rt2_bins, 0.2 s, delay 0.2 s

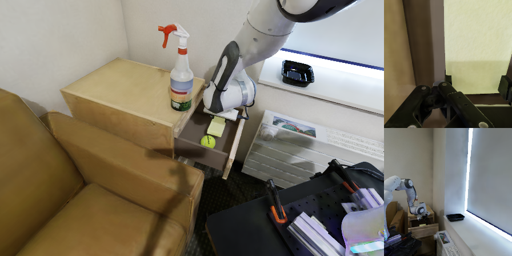R 626 31 -117, 15 -11 -98, 64 77 1, 58. Camera 36 425 482, 67 -28 -69, -33 -94 7

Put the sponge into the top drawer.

0 128 128 121 128 129 128 202
